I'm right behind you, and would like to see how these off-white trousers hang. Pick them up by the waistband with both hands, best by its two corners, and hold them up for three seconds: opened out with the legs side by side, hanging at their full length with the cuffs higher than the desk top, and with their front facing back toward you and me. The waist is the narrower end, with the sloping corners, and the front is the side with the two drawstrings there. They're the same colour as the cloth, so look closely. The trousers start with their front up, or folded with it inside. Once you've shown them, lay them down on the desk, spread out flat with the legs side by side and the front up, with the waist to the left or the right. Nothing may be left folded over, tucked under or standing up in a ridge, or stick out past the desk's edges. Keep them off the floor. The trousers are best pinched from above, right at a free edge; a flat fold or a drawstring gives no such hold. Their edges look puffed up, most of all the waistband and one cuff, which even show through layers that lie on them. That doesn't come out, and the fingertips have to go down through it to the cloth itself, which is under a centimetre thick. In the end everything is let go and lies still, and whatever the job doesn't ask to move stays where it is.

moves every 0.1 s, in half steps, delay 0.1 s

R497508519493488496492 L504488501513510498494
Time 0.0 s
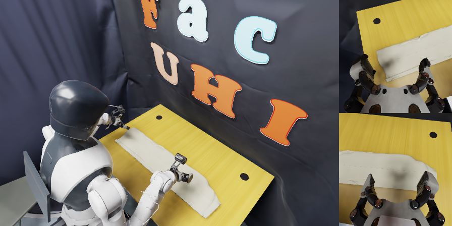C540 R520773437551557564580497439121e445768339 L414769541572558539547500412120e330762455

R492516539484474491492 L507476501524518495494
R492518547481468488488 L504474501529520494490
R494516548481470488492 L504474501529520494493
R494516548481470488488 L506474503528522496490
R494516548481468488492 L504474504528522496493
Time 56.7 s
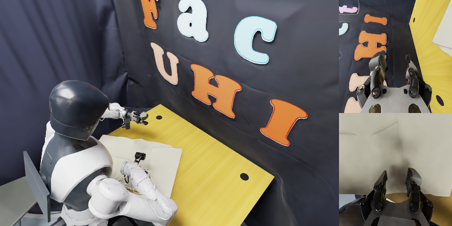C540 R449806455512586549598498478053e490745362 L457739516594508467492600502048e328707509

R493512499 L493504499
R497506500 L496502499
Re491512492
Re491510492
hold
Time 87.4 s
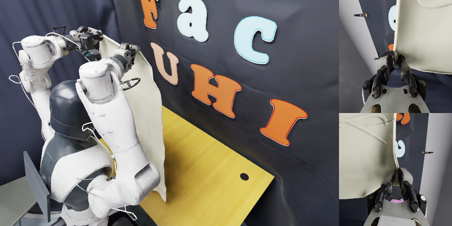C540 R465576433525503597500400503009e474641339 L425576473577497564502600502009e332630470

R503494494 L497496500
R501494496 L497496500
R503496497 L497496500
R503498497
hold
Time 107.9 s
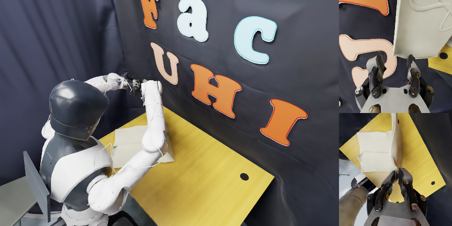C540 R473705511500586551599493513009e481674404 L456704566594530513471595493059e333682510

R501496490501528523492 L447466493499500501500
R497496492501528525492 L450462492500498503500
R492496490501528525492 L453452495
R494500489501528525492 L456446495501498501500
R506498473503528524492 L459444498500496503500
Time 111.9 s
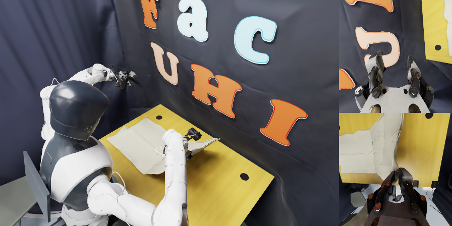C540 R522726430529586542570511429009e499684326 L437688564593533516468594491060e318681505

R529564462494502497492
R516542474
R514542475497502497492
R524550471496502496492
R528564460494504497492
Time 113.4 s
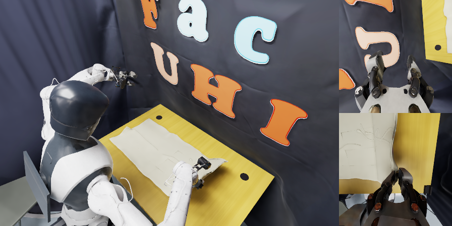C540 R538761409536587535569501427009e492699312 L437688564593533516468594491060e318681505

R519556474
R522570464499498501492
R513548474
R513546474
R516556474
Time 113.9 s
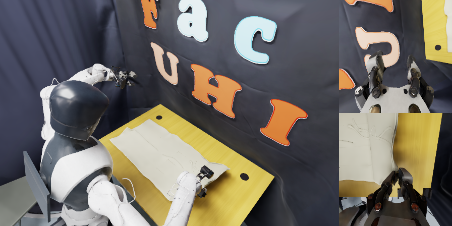C540 R542773404536586535570501429009e491701310 L437688564593533516468594491060e318681505

R520572464497500500492
R510550474
R509548476
R514558475500496500492
R518572465
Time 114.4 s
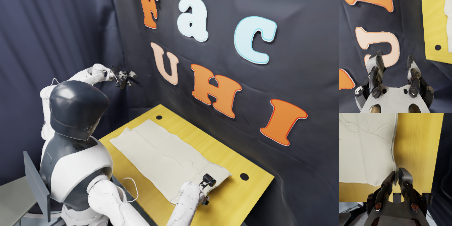C540 R547785398536586536571500429009e491702310 L437688564593533516468594491060e318681505

R509550476
R509548478
R516558479
R518568471
R512550475e506512511
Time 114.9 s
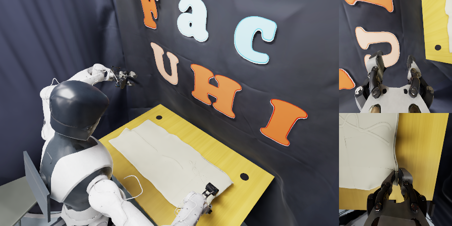C540 R551799393536586537571500430009e493702313 L437688564593533516468594491060e318681505

R510540480e506514508
R509538484
R508538483
R506528487
R506524487
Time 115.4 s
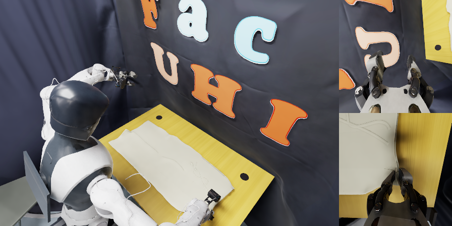C540 R554807389535586536571500430009e495704316 L437688564593533516468594491060e318681505

R505520491
R504518493
R502518491
R502518491
R502518491
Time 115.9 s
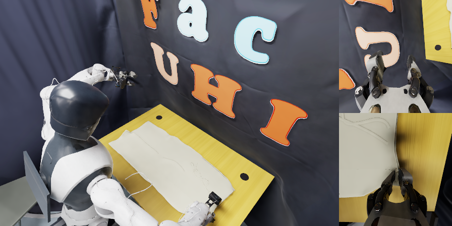C540 R556811387535586536571500430009e496705318 L437688564593533516468594491060e318681505

R501512493
R500508494
R497504497
R497504497
R497504497
R499504499
R499504499
hold
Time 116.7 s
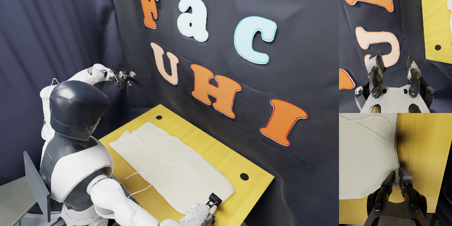C540 R556813386535586536571500430009e497705319 L437688564593533516468594491060e318681505

hold
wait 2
R500500500500500500528
R500500500500500500528
R500500500500500500522
R500498500500500500505
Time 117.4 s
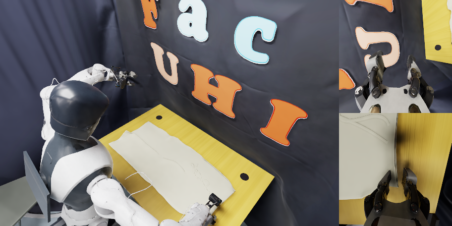C540 R556813386535587536571500430033e497705319 L437688564593533516468594491060e318681505

hold
hold
hold
R500500500500500500518
R500500500500500500518
R500500500500500500512
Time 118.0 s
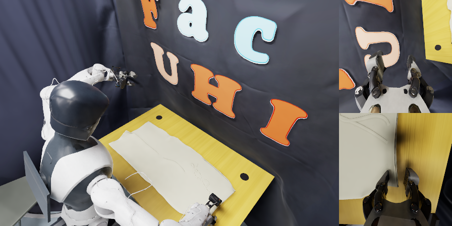C540 R556813386535587535571500430046e496705319 L437688564593533516468594491060e318681505

R500500500
hold
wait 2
R499462499500500500507
R499424499500500500507
R497400497
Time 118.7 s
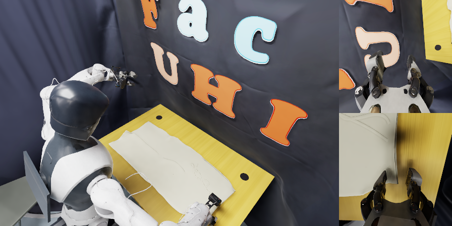C540 R555810385534588534572499430057e494705316 L437688564593533516468594491060e318681505

R491400492
R485404487
R484404485
R491440495
R501476501
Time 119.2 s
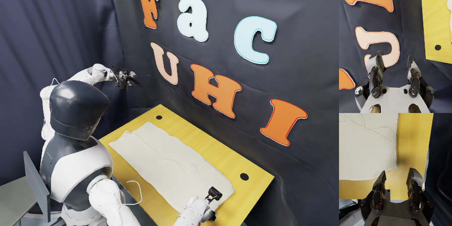C540 R552787382535587535571500430059e484704303 L437688564593533516468594491060e318681505

hold
hold
hold
hold
hold
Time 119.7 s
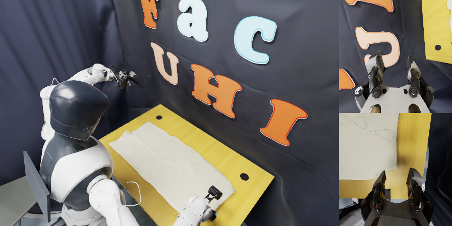C540 R552786382535587535571500430059e483704302 L437688564593533516468594491060e318681505

hold
hold
hold
hold
hold
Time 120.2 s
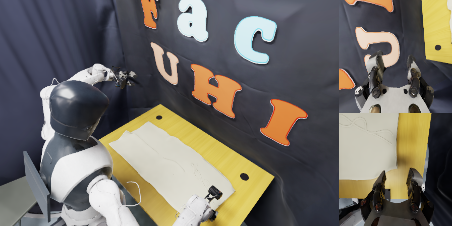C540 R552786382535587535571500430059e483704302 L437688564593533516468594491060e318681505

hold
hold
hold
hold
hold
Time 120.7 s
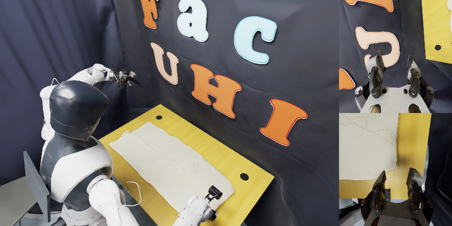C540 R552786382535587535571500430059e483704302 L437688564593533516468594491060e318681505

done
